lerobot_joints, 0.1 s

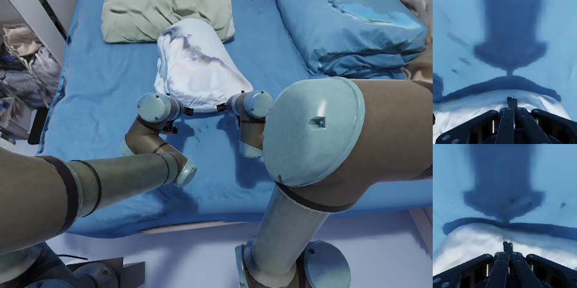R joints 85 -66 129 -190 -81 -13, 596 -174 61, 59 13 -79, -21 98 0, 0. L joints 45 -66 122 -180 -75 -22, 580 15 74, 56 -18 -81, 31 95 0, 0. Camera 84 -18 759, 43 -12 -89, -12 -99 7
{"right_j1.pos": 85.4, "right_j2.pos": -66.1, "right_j3.pos": 129.4, "right_j4.pos": -190.0, "right_j5.pos": -80.6, "right_j6.pos": -12.6, "right_grip.pos": 0, "left_j1.pos": 45.1, "left_j2.pos": -65.6, "left_j3.pos": 121.8, "left_j4.pos": -179.7, "left_j5.pos": -75.3, "left_j6.pos": -21.6, "left_grip.pos": 0}

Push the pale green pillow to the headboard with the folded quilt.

{"right_j1.pos": 85.5, "right_j2.pos": -64.2, "right_j3.pos": 127.4, "right_j4.pos": -191.1, "right_j5.pos": -80.3, "right_j6.pos": -12.3, "right_grip.pos": 0, "left_j1.pos": 45.9, "left_j2.pos": -64.1, "left_j3.pos": 120.5, "left_j4.pos": -181.5, "left_j5.pos": -74.7, "left_j6.pos": -20.6, "left_grip.pos": 0}
